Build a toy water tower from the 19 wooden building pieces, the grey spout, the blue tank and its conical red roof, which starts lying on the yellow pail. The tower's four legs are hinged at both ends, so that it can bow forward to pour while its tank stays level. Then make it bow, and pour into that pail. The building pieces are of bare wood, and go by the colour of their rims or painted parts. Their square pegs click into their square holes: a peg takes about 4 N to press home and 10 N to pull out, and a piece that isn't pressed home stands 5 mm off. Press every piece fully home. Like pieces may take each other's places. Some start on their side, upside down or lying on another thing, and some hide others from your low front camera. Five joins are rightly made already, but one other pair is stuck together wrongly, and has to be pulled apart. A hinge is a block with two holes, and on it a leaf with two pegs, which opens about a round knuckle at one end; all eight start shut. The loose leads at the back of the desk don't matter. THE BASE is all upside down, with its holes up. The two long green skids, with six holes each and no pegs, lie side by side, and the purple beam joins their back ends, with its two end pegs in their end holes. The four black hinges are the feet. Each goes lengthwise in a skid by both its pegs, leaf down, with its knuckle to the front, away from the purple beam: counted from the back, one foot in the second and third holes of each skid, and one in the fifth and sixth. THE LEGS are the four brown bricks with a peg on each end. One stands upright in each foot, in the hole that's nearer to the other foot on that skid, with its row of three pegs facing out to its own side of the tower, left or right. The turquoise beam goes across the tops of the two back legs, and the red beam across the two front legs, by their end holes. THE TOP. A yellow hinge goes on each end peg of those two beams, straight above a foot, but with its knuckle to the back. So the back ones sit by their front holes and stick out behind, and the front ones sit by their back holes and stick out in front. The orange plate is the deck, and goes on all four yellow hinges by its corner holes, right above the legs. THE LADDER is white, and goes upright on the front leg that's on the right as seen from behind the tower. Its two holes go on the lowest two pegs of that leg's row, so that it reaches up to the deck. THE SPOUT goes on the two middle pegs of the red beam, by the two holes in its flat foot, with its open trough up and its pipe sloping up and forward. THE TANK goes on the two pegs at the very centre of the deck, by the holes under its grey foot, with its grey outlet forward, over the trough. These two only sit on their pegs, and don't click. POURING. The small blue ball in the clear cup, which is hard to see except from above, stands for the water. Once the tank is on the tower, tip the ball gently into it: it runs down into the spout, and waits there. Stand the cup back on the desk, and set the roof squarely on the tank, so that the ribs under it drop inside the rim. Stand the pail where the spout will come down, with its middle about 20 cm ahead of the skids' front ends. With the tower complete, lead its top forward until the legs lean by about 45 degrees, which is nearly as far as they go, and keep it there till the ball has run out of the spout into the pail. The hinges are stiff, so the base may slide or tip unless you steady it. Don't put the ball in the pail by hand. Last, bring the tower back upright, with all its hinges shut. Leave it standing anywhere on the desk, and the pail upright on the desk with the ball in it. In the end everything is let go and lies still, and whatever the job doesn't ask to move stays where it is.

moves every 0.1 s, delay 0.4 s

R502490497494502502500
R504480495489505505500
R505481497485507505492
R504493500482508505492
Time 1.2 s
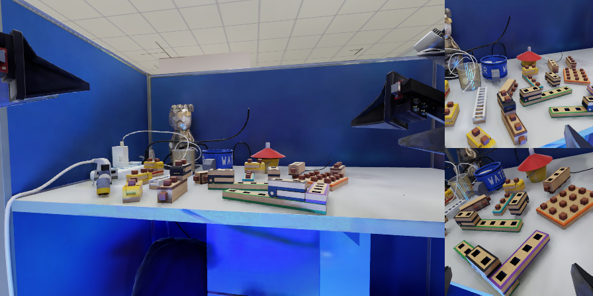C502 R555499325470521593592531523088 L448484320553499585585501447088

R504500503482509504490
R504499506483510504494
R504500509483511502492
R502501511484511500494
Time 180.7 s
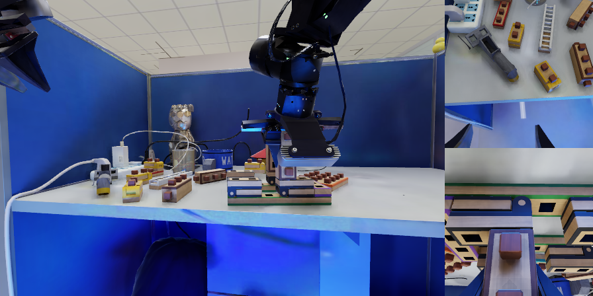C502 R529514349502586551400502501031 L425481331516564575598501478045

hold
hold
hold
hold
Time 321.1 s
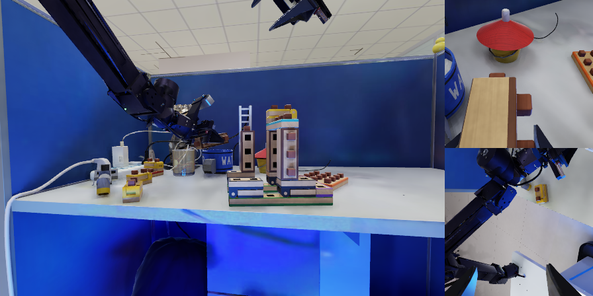C502 R516443350423561519563578505051 L495501397575533557562493422043

R501500505 L500466480505509489490
R502500504 L500467478505509490490
R502500504 L499468475505510490490
R501500504 L498470475506510491490
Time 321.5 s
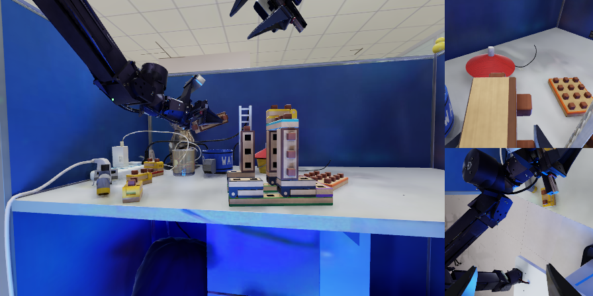C502 R507446352423561518563578505051 L495486391584516551553488416043

R501500504 L498472473506510492490
R502500505 L497474470506511493490
R502500505 L497475469506511493490
R501500504 L497477468506511494490
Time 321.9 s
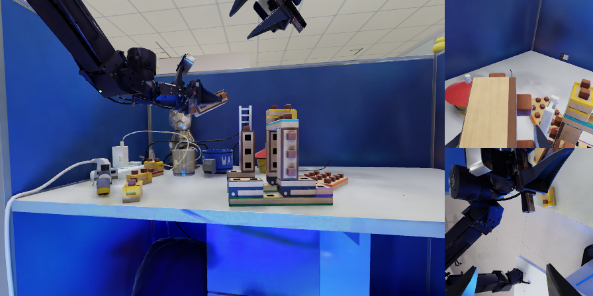C502 R507446352423561518563578504051 L495475383590504543543487411043

R501500504 L497480468506511495490
R502501504 L498483470506510496490
R502501504 L499489478504508497490
R502500504 L502493484503506497490
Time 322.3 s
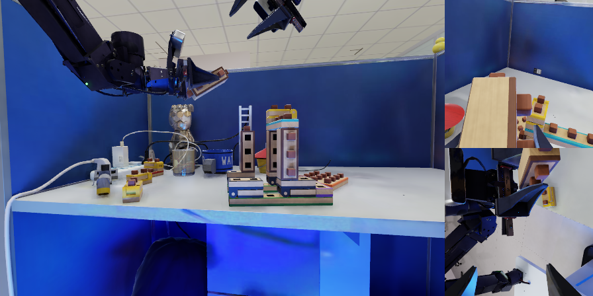C502 R507446352423561518563578504051 L495465372595493530529490405043

R501499504 L505496486502505498490
R501499504 L507496486503505499490
R502500504 L506497488502504499490
R502500504 L504499492502503499490
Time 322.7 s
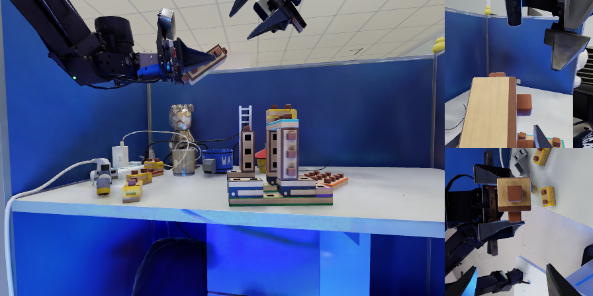C502 R507446352423561518563578504051 L494459361597486517517495402043

R502501504 L503499494
R502501504 L503499494501502500490
R501500504 L504500494501502500490
R501500503 L504500494501502499490
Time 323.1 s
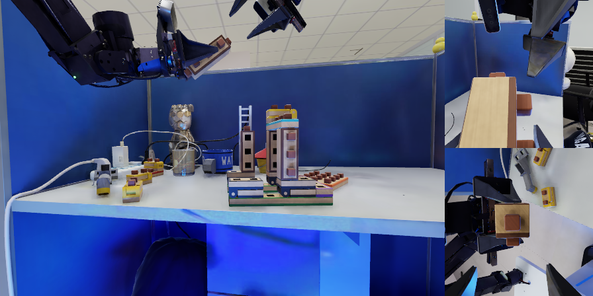C502 R507446352423561518563578505051 L496457356598484511511498401043

R502500504 L502501496
R502501504
R501501504
R501500504
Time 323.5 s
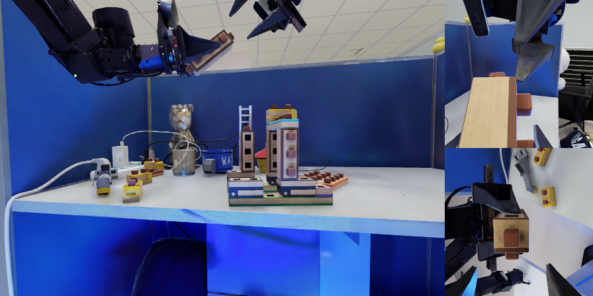C502 R507446352423561518563578505051 L498456354598483509509499400043

R502500504 L500502501
R502500504 L500502501
R501501504
R501500504
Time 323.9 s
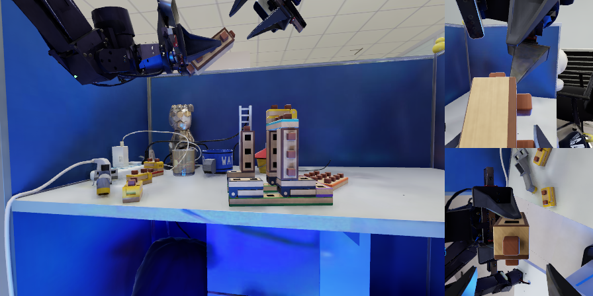C502 R507446352423561518563578505051 L498456353598482508508500400043

R502500504
R502500504
R502501504
R501501503
R501500503
R502500504
R502500504
R502500504
R502500504
R501500503
R501500503
R502500504
R502500504
R501500503
R501500503
R502499504
R502499504
R502499503
R502500503
R502500504
R494506506
R487511507500501499500
R486512508
R488510508
R491508508
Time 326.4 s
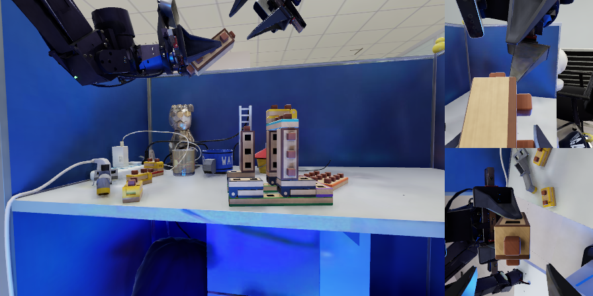C502 R507446352423561518563578505051 L498456353598482508508500400043

R493507508
R494506507502501499500
R496505506
R496505506
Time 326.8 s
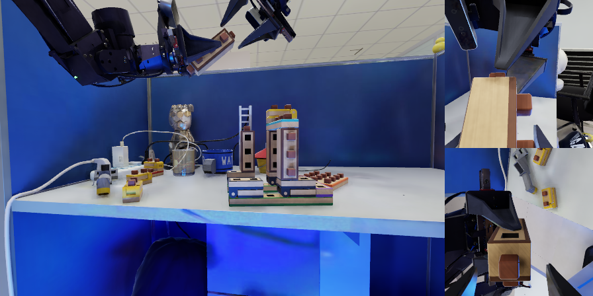C502 R502450354423562517563577504051 L498456353598482508508500400043

R495505506
R494505506
R496504506
R499502506
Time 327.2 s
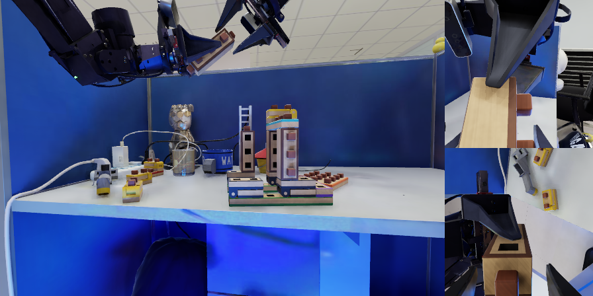C502 R499453354423562517563577504051 L498456353598482508508500400043

R500502505
R500501504501502499467
R500501504501502499467
R501500504501501499480
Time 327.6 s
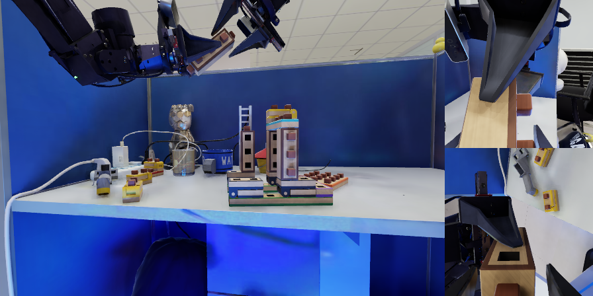C502 R498454355423562517563577504051 L498456353598482508508500400043

R502501505501502499487
R501501504501502499487
R501501504501502499487
R502501504
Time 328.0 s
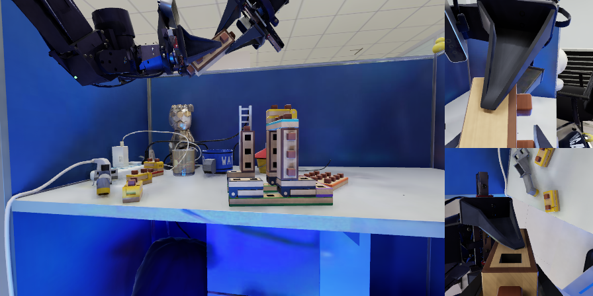C502 R497454355423562517563578504031 L498456353598482508508500400043

R502501504
R502501504
R502500504
R502500504
R502501504
R502500504
R501500504
R501500503
R502500504
R502501504
R502500504
R502500504
R502500504
R502501504
R501500504
R501500503
R502501504
R502501504
R502501504
R501501503
R501500503
R502501504
R502501504
R502500504
R502501504 L500499500500501500515
R501501503 L500499500500501500515
R501500503 L500500500500501501510
R500498501 L501505500
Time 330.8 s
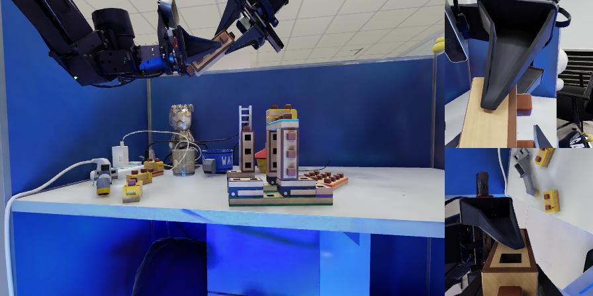C502 R497454355423561517563578504031 L498457353598483508508499400043

R499498501 L501506499
R499498501 L500505499
R500498501 L500505499
R500498501 L492507499
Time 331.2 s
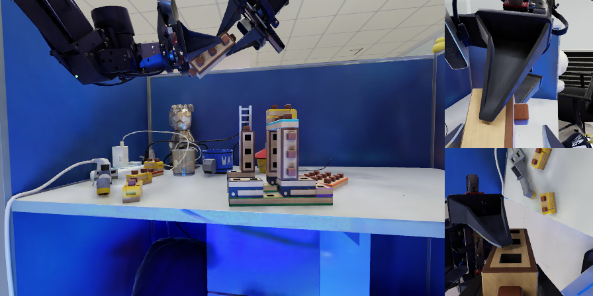C502 R498455356424563519564577504031 L498455353598482508508501400056

R499498501 L485508498
R499498501 L473510496
R499498501 L466511494
R500498501 L478508494
R500498501 L478507491498499502500
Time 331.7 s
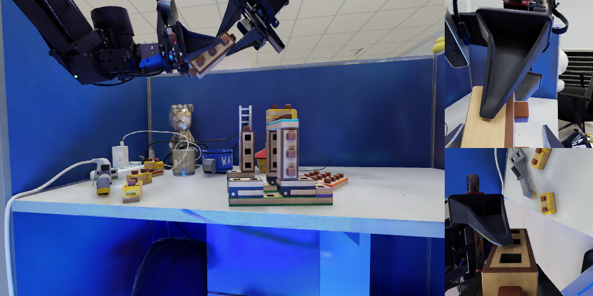C502 R498455356424563519564576504031 L496456354598482509509501400056

R500498501 L472509489497496503500
R499498501 L469510492497495504500
R501500499500502495490 L474519490496492505500
R503502497500504489490 L478529486495489507500
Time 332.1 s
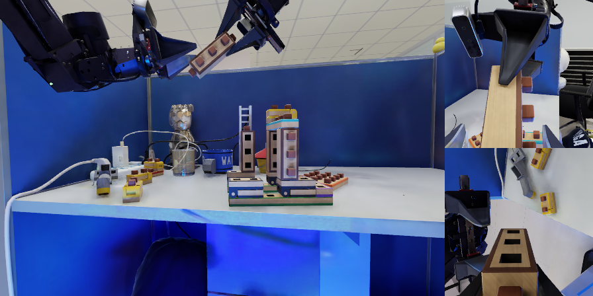C502 R498455356424563519564576504031 L486457353598482510510501401056

R503504496499503490490 L485525490495491506500
R504514496498503489490 L489529492496491506500
R506522497499503487490 L489537490495490507500
R505523497499503487490 L490537489495491508500
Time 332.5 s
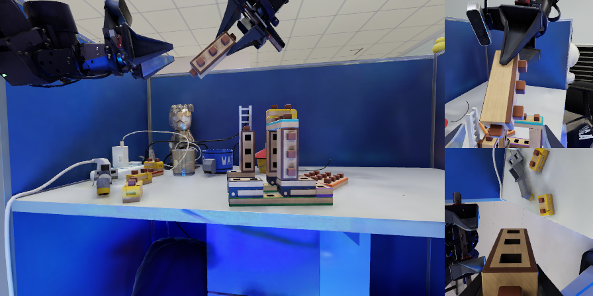C502 R498454356428567521569573503031 L474461348597487522522500403056

R507523496499503487490 L492537489495492509500
R508523496499502486490 L494541488495493509500
R508524496499502486490 L495543488495494509500
R509524496500502485490 L500543491496496509500
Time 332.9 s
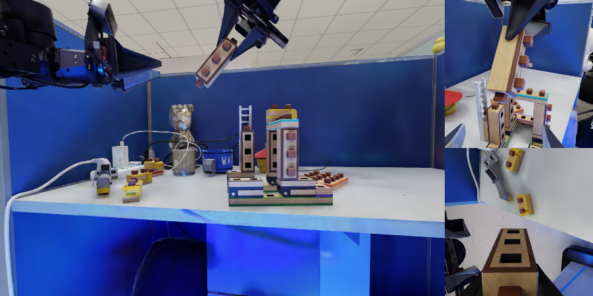C502 R499459355438575522577563500031 L470470345594494534534499406056

R510526496500501485490 L505543493496497509500
R511524495500501486490 L507542494496499508500
R513527495501500483490 L504527495497500505500
R515529494501500480490 L502512496498501502500
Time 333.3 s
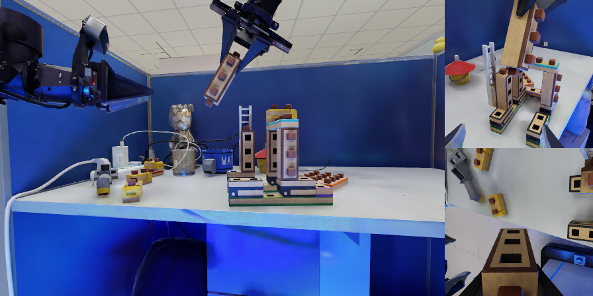C502 R502468353452585523587550497031 L467483342590505544544499410056

R517531493502499479490 L502505496
R517530493501499481490 L502505495
R513521496502499486490 L502505495
R509515499502499491490 L502505495
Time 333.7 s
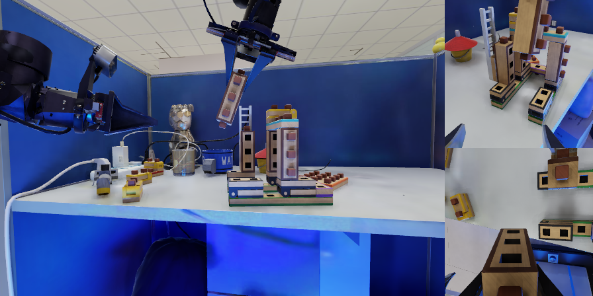C502 R506477351470592524595532497031 L468493341587513547548501412056

R507514500502499493490 L502505495
R506513500502500494490 L502505495
R505510500502499494490 L501505495
R504508500502499495490 L501505495
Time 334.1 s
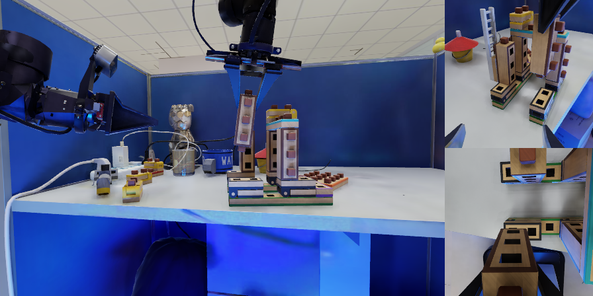C502 R511489348490597524599511498031 L468493341587513548548501412056

R504507500502500496490 L501504496
R504507500501500496490 L501503497
R505506500501500496490 L501503497
R505506500501500496490 L501503497
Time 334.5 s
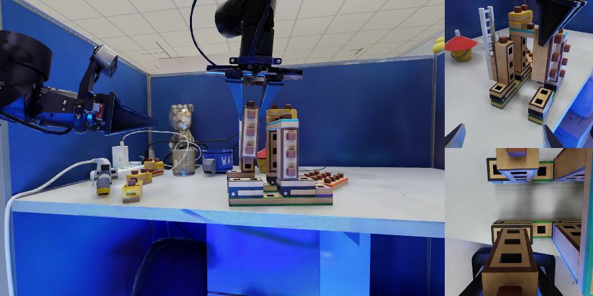C502 R512493348495597524600505499031 L469494341587513547548501412056

R504505499501500496490 L501503497
R503502500 L501503497
R502501500 L501502498
R503501500 L500502499
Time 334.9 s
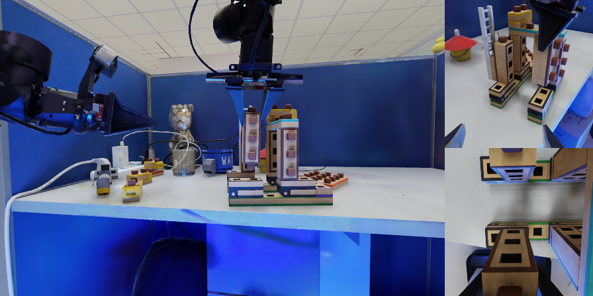C502 R513496348497597525600503499031 L469494340587513547548500412056

R503501500
R503501500
R503500500
R503500500
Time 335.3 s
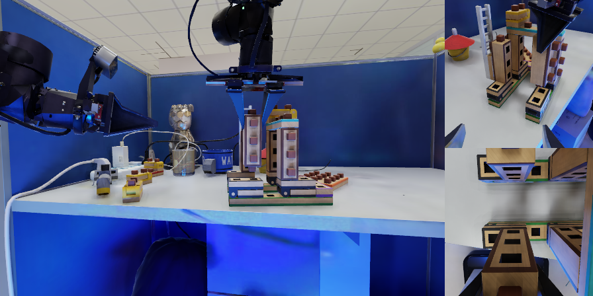C502 R513496348499597525600501500031 L469494340588514546547500411056

R502500500
hold
hold
hold
hold
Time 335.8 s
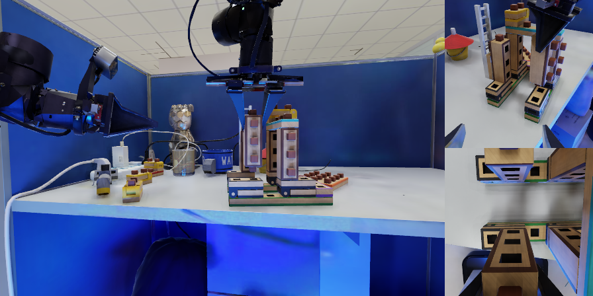C502 R513496348499597526600501499031 L469494340588514546546499411056

hold
hold
hold
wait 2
R500503499499499500490
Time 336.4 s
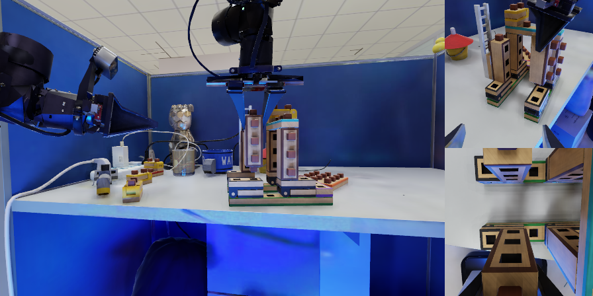C502 R513496348500597526600500499031 L469495340588514546546499411056

R500506498
R499508496499498501490
R498507497
R497502498
R497499500
R497498500
R498498499
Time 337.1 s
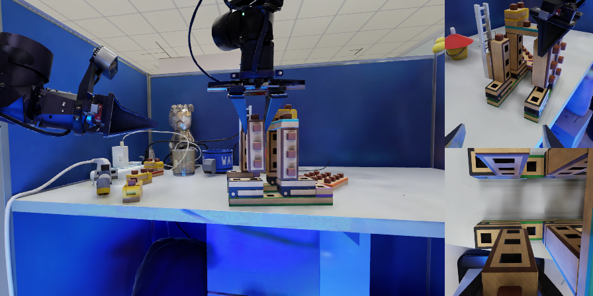C502 R514499347501597524600498500031 L469495340588514546546499411056

R498498499
R498498499
R498498499
R498498499
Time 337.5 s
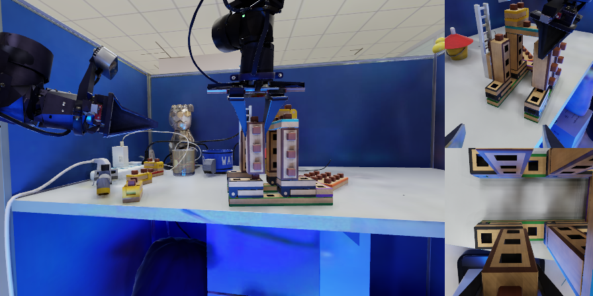C502 R514500347501597525600499501031 L469495340588514546546499411056

R498498499
hold
hold
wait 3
R500501500499499500490
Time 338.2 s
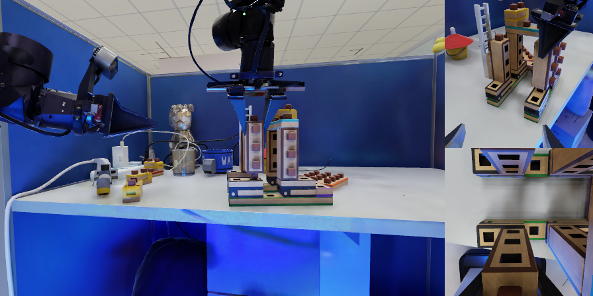C502 R513499347500597525600500501031 L469495340588514546546499411056

R500502501
R500502501
R500503501
R500504501
R501504501
R501505501
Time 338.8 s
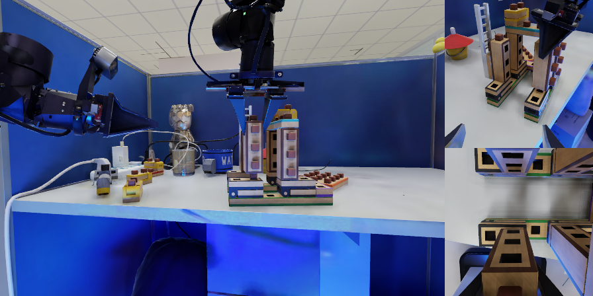C502 R513499346499597524600501502031 L469495340588514546546499411056

R501505501
R500504501
R500503501
R501503501
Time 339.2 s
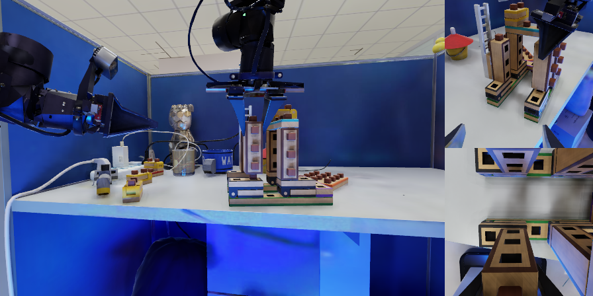C502 R513500346499597524600501502031 L469495340588514546546499411056

R501503501
R501503501
R501503501
R501503500
R500503500
R500503500
R500503500
R500503500
R500503500
R500503501
R500503500
R500501501
R501500502500501499490
R502501500
R504502498
R504502500
R503502501
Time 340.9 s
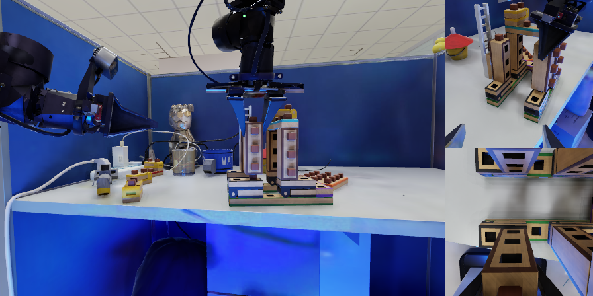C502 R513500347499597524600501503031 L469495340588514546546499411056

R504502500
R505503498
R504503499
R504504500
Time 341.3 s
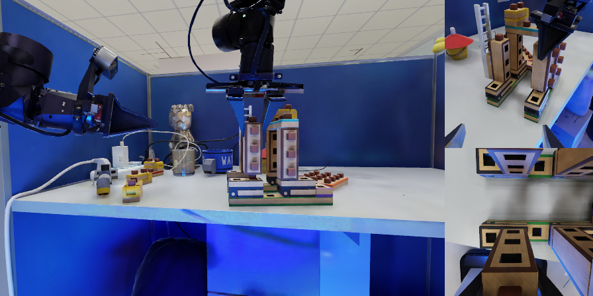C502 R513500347498597525600501502031 L469495340588514546546499411056

R503504500
R503504500
R503504500
R503504500
R503504500
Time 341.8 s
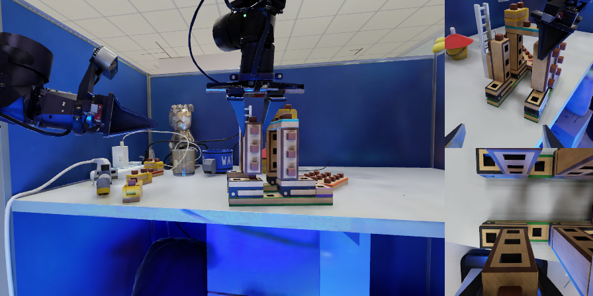C502 R513500347498597525600502502031 L469495340588514546546499411056

R503504500
R503504500
R503504500
R503504500
R503504500
R504502500
R505500501499501498490
R506501498
R506502495499501497490
R507502497499501497490
R508502500498501497490
R508503497498500497490
R508503494498501497490
R508503496499501497490
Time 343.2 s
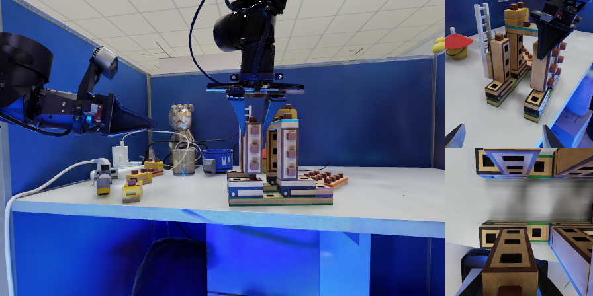C502 R513500347498597525600502502031 L469495340588514546546499411056

R508504497499500496490
R507504497499500496490
R507504498499501497490
R507504498499501497490
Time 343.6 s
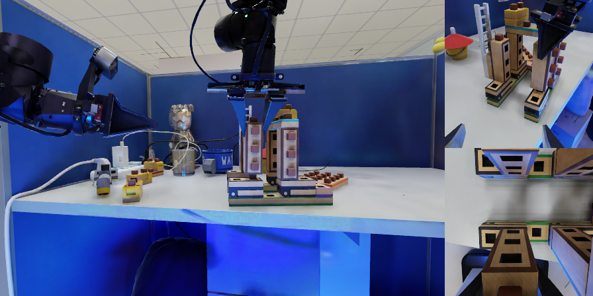C502 R513500347497597525600502502031 L469495340588514546546499411056

R507504498499501496490
R507504498498501496490
R507504498498500496490
R507503498499500496490
R507504498499501497490
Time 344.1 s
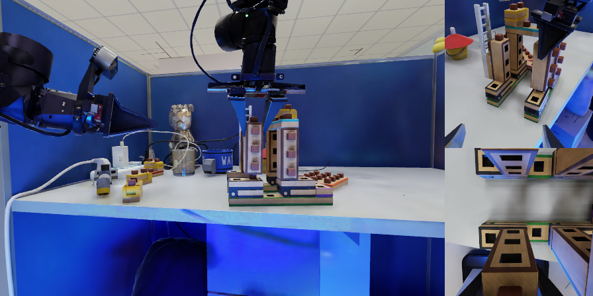C502 R513500347497597525600502502031 L469495340588514546546499411056

R507504498499501497490
R507504498499501497490
R507502498499501497490
R506499498499501497490
R506501495498500497490
R506502493498500496490
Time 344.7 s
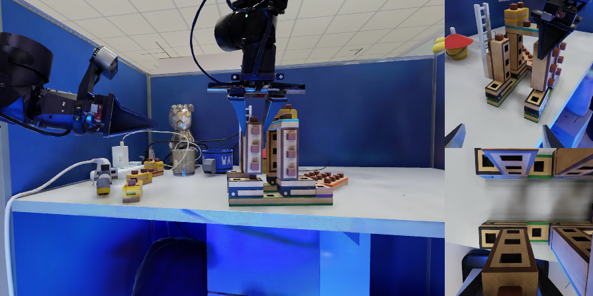C502 R513500347497597525600503502031 L469495340588514546546499411056

R506501496499500497490
R509501498499501497490
R508500496499501497490
R506500492499500497490
R506500494499500497490
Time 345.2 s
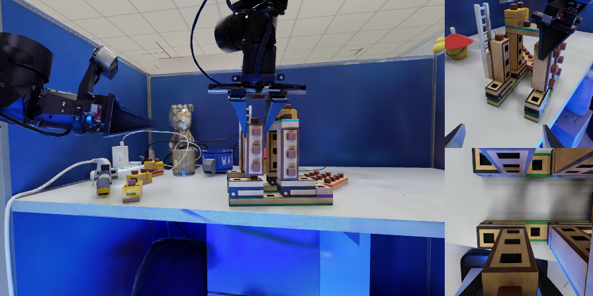C502 R514501347498597525600502502031 L469495340588514546546499411056

R508499497499501497490
R508499497499501497490
R507499497499500497490
R507499497499500497490
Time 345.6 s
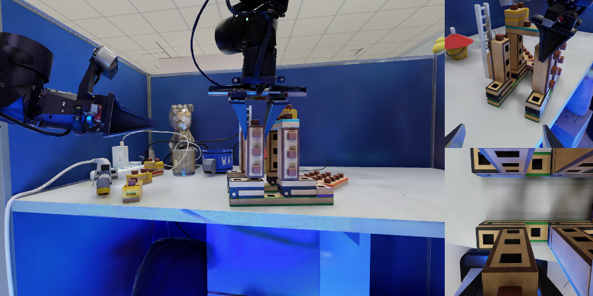C502 R514501346498597525600502502031 L469495340588514546546499411056

R507499497499501497490
R506499496499501497490
R506499496499500497490
R507499497499500497490
R507499497499500497490
R506499496499501497490
R506499496499501497490
R507499497499501497490
R507499497499500497490
R507499496499500497490
R506499496499500497490
R506499497499500497490
R507499497499501497490
R507499497499501497490
R506499496499501497490
R506499496499500497490
R507499497499500497490
R507499497499500497490
R506499496499501497490
R506499496499501497490
R507499497499500497490
R507499497499500497490
R506499496499500497490
R506499496499501497490
R503500498499500498490
R499501500
R500502499
R502503499
R503504498499500498490
R503505497498500498490
R503506497498500497490
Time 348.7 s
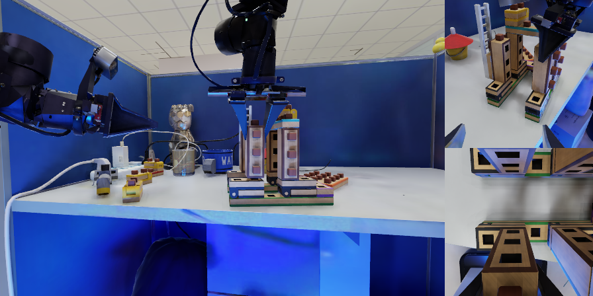C502 R514501347499597524600501502031 L469495340588514546546499411056

R503506497498500498490
R506508495497500497490
R507512492496500496490
R508515490494500495490
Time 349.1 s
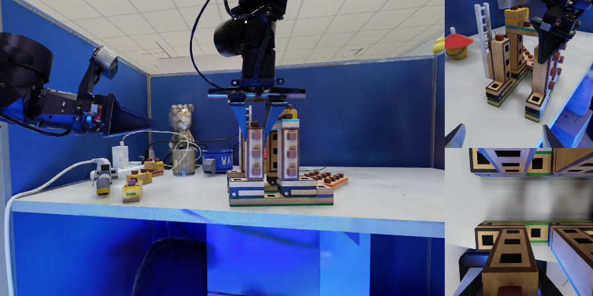C502 R514502347499597524600501502032 L469495340588514546546499411056

R509517488493500495490
R509517488493500495490
R508516488493499495490
R505512492495499496490
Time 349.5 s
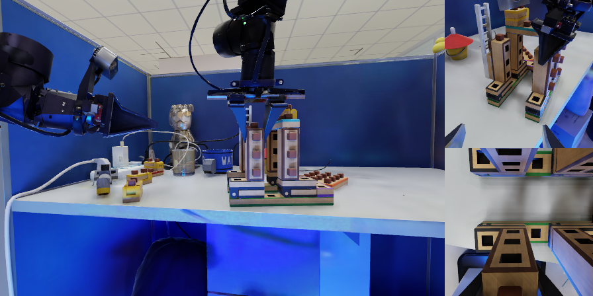C502 R514503346499597524600500502031 L469495340588514546546499411056

R503507495497500498490
R502504497498500499490
R501501499499500499490
R500502498
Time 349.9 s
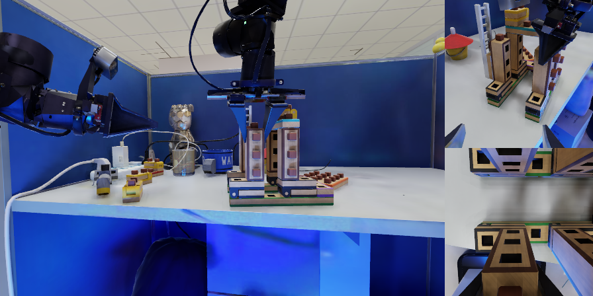C502 R514503346499597525600500502032 L469495340588514546546499411056

R501502498
R502502499
R502502499
R502502499
R502502499
R502502499
R501502498
R501502498499500499515
R502502499499500499515
R502501499500500499510
R501497499
R501497500
